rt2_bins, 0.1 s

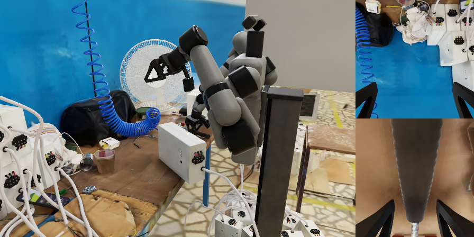R 323 -317 18, 20 -8 -98, 37 93 0, 50. L 275 246 438, 80 -1 -61, 2 100 0, 89. Camera -151 1093 633, 35 -87 -34, -93 -37 0

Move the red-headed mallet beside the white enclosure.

0 127 128 128 128 129 128 114 128 128 128 128 128 128 3
